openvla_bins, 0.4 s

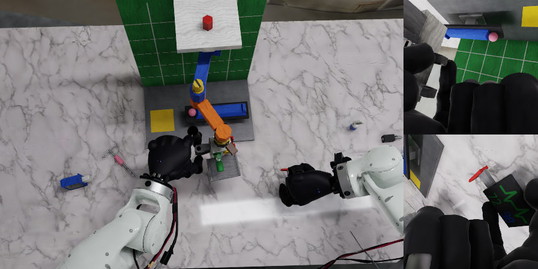R 236 128 1079, -4 12 99, 100 -5 5, 41, tips -24 -127 201, -10 -176 195, -30 -137 94, -13 -136 82, 2 -128 80. L -5 39 996, 74 4 67, -18 -95 25, 16, tips -27 154 183, -18 167 177, -29 139 86, -18 136 76, 1 130 70. Camera 1124, 0 -29 -96

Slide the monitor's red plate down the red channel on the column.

134 123 127 101 125 181 0 128 128 128 128 128 128 128 128 128 128 128 128 128 128 128 128 128 128 128 128 128 0 128 128 128 128 128 128 128 128 128 128 128 128 128 128 128
